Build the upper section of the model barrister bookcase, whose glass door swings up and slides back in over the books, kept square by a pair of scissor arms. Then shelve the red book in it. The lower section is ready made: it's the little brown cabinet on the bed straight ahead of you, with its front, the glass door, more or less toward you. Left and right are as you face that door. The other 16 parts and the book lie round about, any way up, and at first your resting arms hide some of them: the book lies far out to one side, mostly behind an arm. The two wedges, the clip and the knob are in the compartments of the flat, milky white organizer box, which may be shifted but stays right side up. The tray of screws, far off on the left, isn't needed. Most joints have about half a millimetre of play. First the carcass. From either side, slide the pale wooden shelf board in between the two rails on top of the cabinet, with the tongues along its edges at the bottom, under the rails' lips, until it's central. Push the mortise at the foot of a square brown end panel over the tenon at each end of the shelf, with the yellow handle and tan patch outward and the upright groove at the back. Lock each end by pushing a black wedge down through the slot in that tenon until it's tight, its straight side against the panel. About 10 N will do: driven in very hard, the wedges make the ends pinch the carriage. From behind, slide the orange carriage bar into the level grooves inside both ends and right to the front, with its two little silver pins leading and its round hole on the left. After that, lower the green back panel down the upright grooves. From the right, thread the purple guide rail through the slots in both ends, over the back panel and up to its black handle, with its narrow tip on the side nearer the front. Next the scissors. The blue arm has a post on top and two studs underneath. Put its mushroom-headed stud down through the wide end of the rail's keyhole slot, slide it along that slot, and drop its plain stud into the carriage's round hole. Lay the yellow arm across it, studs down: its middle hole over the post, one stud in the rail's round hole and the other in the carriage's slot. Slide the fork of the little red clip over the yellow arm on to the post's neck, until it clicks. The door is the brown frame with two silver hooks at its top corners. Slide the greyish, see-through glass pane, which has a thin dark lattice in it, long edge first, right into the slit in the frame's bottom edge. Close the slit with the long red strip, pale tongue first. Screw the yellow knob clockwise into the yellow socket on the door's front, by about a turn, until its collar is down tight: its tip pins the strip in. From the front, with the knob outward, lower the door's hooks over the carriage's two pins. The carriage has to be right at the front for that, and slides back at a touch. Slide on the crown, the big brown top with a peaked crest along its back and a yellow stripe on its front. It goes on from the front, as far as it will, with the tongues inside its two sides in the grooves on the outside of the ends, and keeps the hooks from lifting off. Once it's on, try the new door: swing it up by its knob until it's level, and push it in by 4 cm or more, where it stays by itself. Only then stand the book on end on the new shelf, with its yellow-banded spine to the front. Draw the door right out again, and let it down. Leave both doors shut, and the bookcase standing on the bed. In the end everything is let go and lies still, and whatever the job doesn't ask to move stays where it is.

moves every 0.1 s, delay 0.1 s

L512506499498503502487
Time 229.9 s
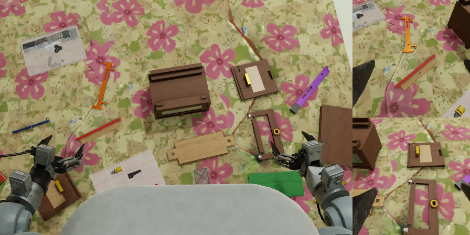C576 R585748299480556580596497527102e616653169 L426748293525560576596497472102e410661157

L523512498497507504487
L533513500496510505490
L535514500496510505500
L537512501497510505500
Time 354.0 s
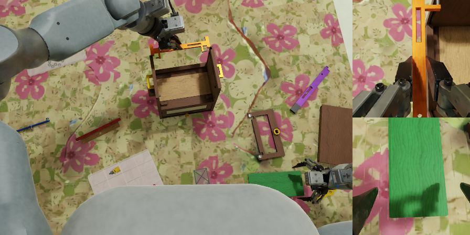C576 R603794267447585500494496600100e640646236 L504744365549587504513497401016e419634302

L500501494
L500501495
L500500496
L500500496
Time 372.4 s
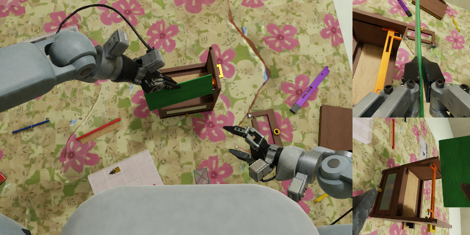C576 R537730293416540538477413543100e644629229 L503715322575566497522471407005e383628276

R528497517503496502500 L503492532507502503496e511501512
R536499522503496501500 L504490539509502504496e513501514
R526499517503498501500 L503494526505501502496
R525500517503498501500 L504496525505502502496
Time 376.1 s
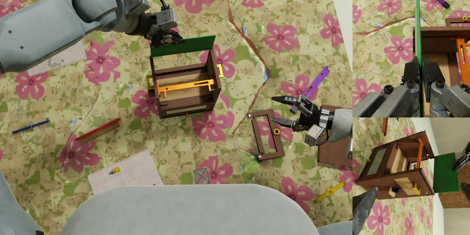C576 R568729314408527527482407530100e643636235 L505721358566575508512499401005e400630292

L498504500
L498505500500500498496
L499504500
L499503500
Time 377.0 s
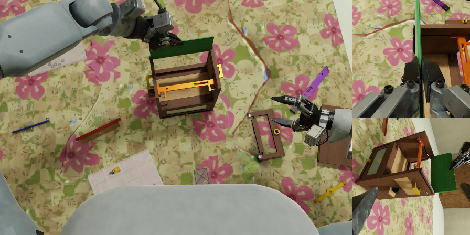C576 R568729314408527527482407530100e643636235 L505724358569572508513499401005e400632291

L500513500
L500514500
L500515500
L500518500
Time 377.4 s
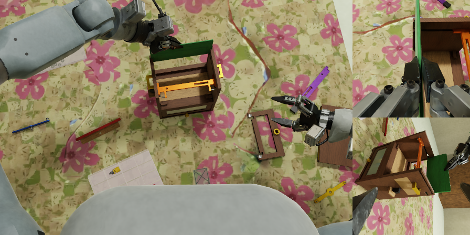C576 R568729314408527527482407530100e643636235 L505729358569572508513499401005e401635292

L500520500
L499521500
L499521500
L500521500
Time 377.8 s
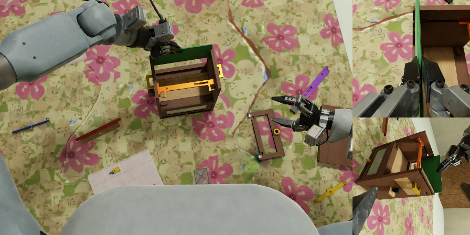C576 R568729314408527527482407530100e643636235 L505736358569572508513499401005e403639292

L500521500e505516498
L499513500e502512498
L499511500
L500511501
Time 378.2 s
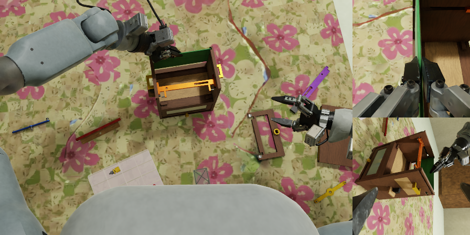C576 R568729314408527527482407530100e643636235 L505743358569572508513499401005e405643292

L499512500
L499509500
L499508500
L499508500
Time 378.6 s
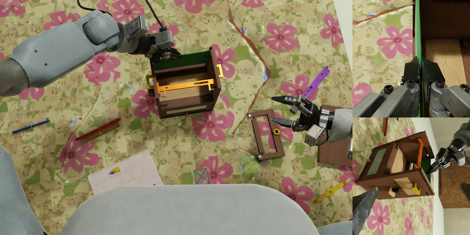C576 R568729314408527527482407530100e643636235 L505746358569572508513499401005e406645292

L499508500
L500508500
L500508500
L499506500
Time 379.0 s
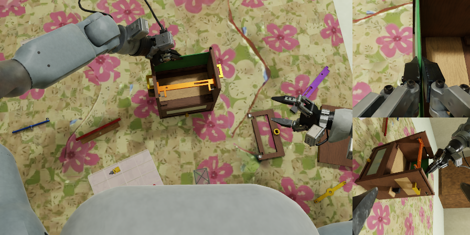C576 R568729314408527527482407530100e643636235 L505749358569572508513499401005e407647292

L499503500
hold
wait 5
L499501500500500501514
L499501500500500501510
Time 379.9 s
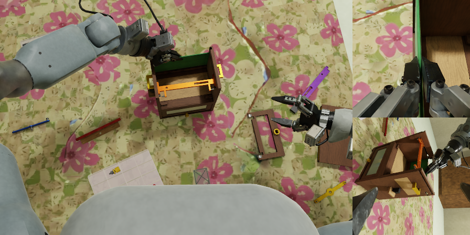C576 R568729314408527527482407530100e643636235 L505749358569572508513499401006e408647292

L500500500500500500507
L502498501
L502497501
L502497500
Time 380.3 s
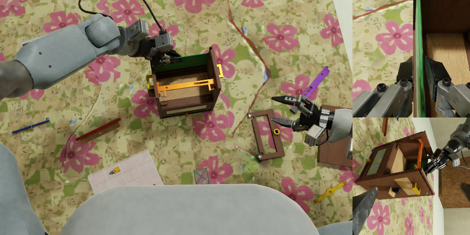C576 R568729314408527527482407530100e643635234 L504750358568573508513499401014e407647292

R505494502497502497500 L495490499
R510488504495504495500 L488482498
R521489507492506492460 L482476499
R527494509490507490460 L483474497
R528502509490506489460 L482475489502497496540
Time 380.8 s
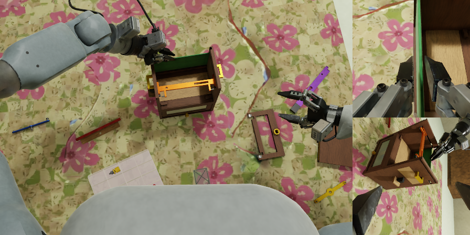C576 R574726317413538532477412541081e644628233 L498745357568573508513499401014e402644289

R525509510490506490472 L480476483503494493540
R517508507493504494484 L486483481501495494540
R517511506494505494493 L490485477501495493540
R520517506493506492500 L488484474502494491540e468504464
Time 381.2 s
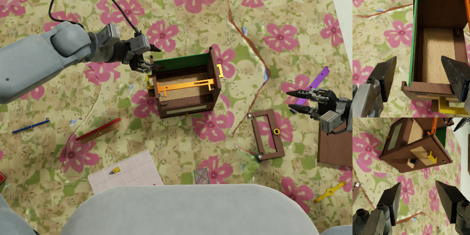C576 R583729321422552534470421553045e644624231 L490738351571568516521501402061e390640279

R519518506493506492500 L481488471501493491533e468504459
R517518507493507492500 L484488470502493490518
R515519507493507492500 L484488470502494490507
R513519506494507493500 L483491469501494491500
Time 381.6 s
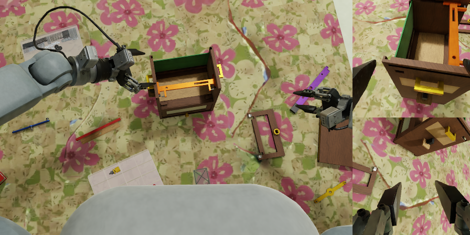C576 R591737323432564535467430564044e644624232 L482735341577558526531501405100e378641264

R512519506494507493500 L483492471501494491500
R513521505493507492500 L482493469501494490500
R512521505494507492500 L480494470501494491500
R511521505494507492500 L480496470501494491500
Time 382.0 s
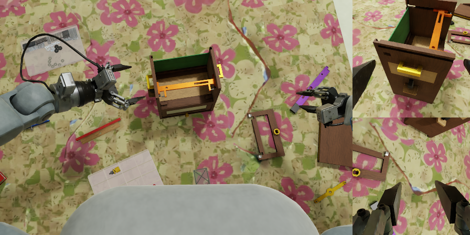C576 R596745326444575536467440573044e644626235 L475732330581547535540500408100e372639251

R510522504493508492500 L480495471501495490500
R509521504494507493500 L479497471500495490500
R509522504495507493500 L478498472500495490500e494499476
R512524504494508492500 L477499472500495490500e495501478
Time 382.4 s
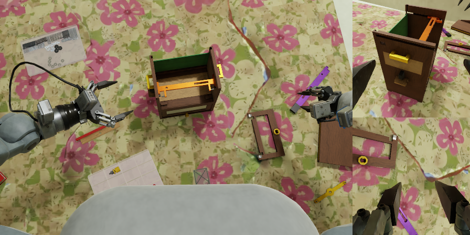C576 R600754329457583535470450581044e643629239 L467730318584535542546496411100e368637241

R510524501494508492500 L475500474501495490500
R509524501494508492500 L474500476501496490500
R509526500494508492500 L473502475501496490500
R508525501495508493500 L472503476501496491500
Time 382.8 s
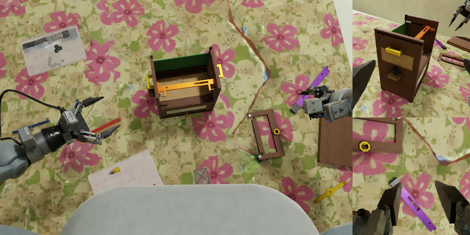C576 R604763331472590534475459588044e641634244 L459730307585521547550490414100e367638233

R509525500495509493500 L466501479502495489500e506536432
R509527499494509492500 L456502479502493487500e514545424
R508526499494508492500 L448504478502492487500e519545426
R508528500495509491500 L453505483501493491500e517533440
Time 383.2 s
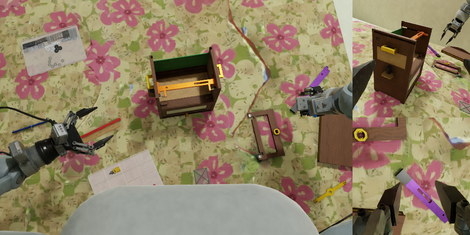C576 R608773333486594531482467593044e638640251 L454730301587509549550485414100e369648219

R509528500495510491500 L463505491501494497500e513519459
R505525498495508493500 L482501501501496500500
R506520499496506494500 L498495505
R506517498497505494500 L501497502
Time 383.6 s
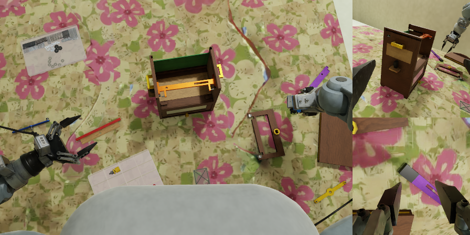C576 R610783335501596527490473596044e633647258 L444732297584505554554483417100e374656205

R504514497497505495500 L500497501e508510485
R503512497498504497500 L500497501e510512481
R503510497498503498500 L498496504
R504508498498503498500 L499495504
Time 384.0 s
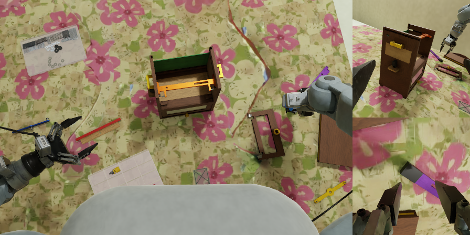C576 R611788335508597524494476597044e630651262 L444732296584505554554483417100e377660201

R502507499498503498500 L500496502e508509488
R502508497498503497500 L501497502e511512484
R501506497 L499495503
R500503497503522504500 L499495503
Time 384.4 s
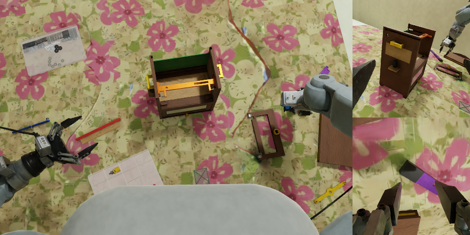C576 R612790336512597523497477597044e628654263 L444732296584505554554483417100e380663197

R501502496507543508500 L500496502e509509490
R502501498508549509500 L500496502e512512487
R499501498508548509500 L499495504
R499501499509549509500 L499495503
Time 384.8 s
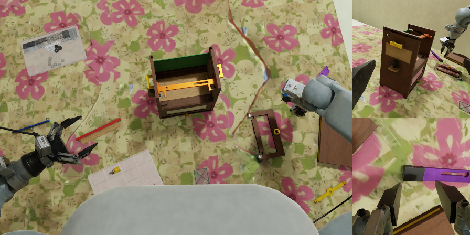C576 R612791335514596524552472581044e628659259 L444732296584505554554483417100e383666194

R505499498509554508500e501493505 L500496502
R506498497509561509500e501506492 L500496502e510510491
R506499495509563510500 L501496502e513512489
R503500494509564512500e498518480 L499495503
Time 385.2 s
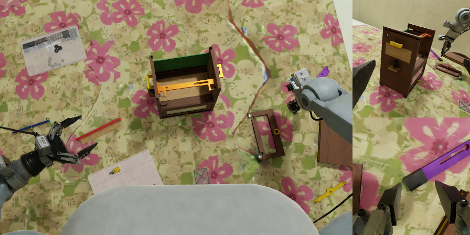C576 R612791337518595525592474530044e628659259 L444732296584505554553482417100e385667192

R500501494509561512500 L499495503
R500501496509556510500 L500496502
R498501497509550510500 L500496502e509508494
R497501498505527506500 L500496502e509508494
